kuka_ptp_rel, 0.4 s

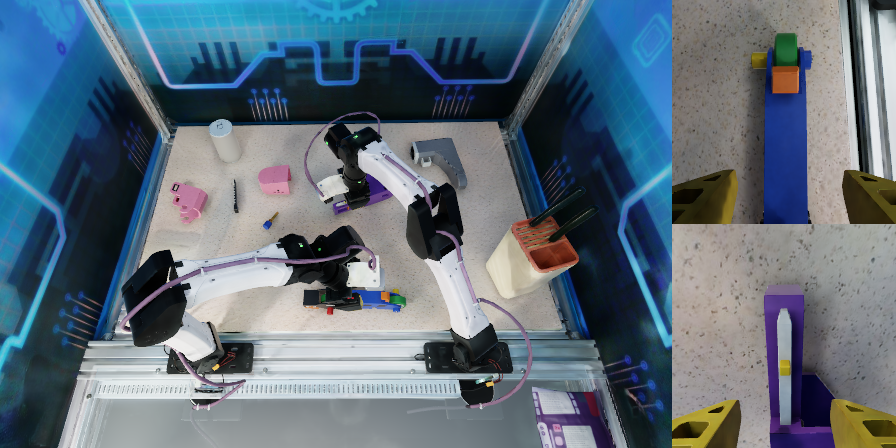R joints 33 136 127 -73 1 -78, 416 -37 83, 11 6 -99, 92 37 13, 44. L joints -63 89 62 -34 14 25, 133 -47 115, -1 -51 -86, -100 4 -1, 54. Camera -164 -8 951, 49 1 -87, 0 -100 -2

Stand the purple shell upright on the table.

R: PTP_REL {A1 0.04, A2 1.21, A3 -3.81, A4 4.75, A5 0.44, A6 -0.01}
R: GRIP(36.4)
L: PTP_REL {A1 0.13, A2 -0.12, A3 0.17, A4 0.02, A5 0.07, A6 0.24}
L: GRIP(53.7)
